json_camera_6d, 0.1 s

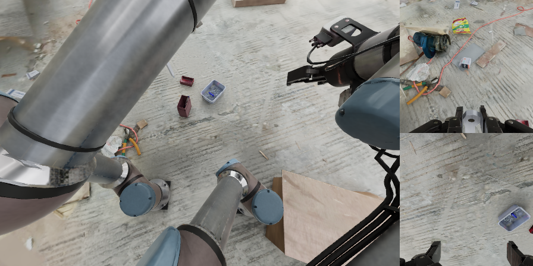R 316 -159 397, 5 -17 98, -100 -1 5, 87. L -144 -302 441, -52 20 83, 23 -90 36, 25. Camera 754, -2 -34 -94
{"right": {"position": [0.316, -0.159, 0.397], "rotation": [-0.006, 0.986, 0.167, -0.999, -0.014, 0.045], "gripper": 0.087}, "left": {"position": [-0.144, -0.302, 0.441], "rotation": [-0.824, -0.378, -0.421, 0.229, -0.903, 0.362], "gripper": 0.025}}

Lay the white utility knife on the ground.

{"right": {"position": [0.316, -0.159, 0.397], "rotation": [-0.006, 0.986, 0.167, -0.999, -0.014, 0.046], "gripper": 0.087}, "left": {"position": [-0.138, -0.306, 0.484], "rotation": [-0.882, -0.280, -0.380, 0.145, -0.927, 0.346], "gripper": 0.000}}
